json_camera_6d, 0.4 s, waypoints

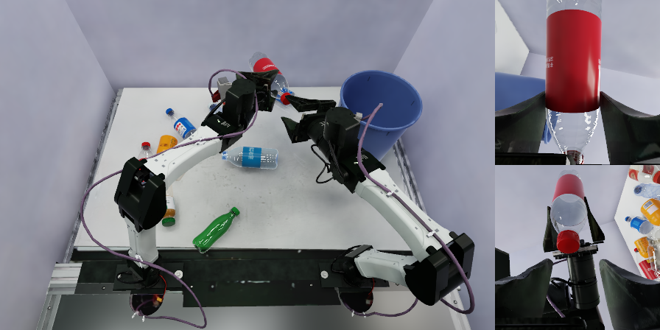R 110 -149 796, -35 -68 64, -11 71 69, 63. L 76 -238 864, 36 -72 59, -6 -65 -76, 62. Camera 951, 0 -51 -86
{"right": {"position": [0.110, -0.149, 0.796], "rotation": [0.930, -0.170, 0.325, -0.112, 0.713, 0.692], "gripper": 0.063}, "left": {"position": [0.076, -0.238, 0.864], "rotation": [-0.931, -0.238, 0.278, -0.059, -0.652, -0.756], "gripper": 0.062}}

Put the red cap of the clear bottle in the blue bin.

{"right": {"position": [0.105, -0.168, 0.803], "rotation": [0.928, -0.178, 0.326, -0.117, 0.694, 0.710], "gripper": 0.062}, "left": {"position": [0.076, -0.238, 0.864], "rotation": [-0.931, -0.238, 0.278, -0.059, -0.652, -0.756], "gripper": 0.022}}
